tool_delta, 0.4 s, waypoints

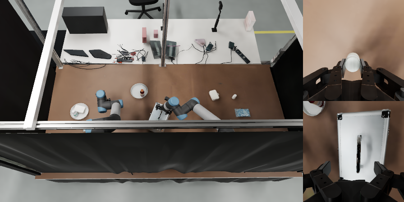R 89 1792 793, -31 94 12, 88 33 -34, 85. L -459 1957 942, -6 99 12, 90 0 44, 27. Camera 2055, 0 89 45, 100 0 0

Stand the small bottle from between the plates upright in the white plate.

R500500500500500500501 L525318488506500456485
